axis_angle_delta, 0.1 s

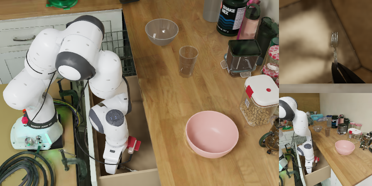R 274 -172 71, 0 1 -100, -46 -89 -1, 11. Camera 206 -950 1436, 13 65 -75, 98 -20 0

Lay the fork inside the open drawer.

position: 0.0 0.1 0.0; rotation: -0.54 -0.84 0.03 0.1; gripper: 0.0
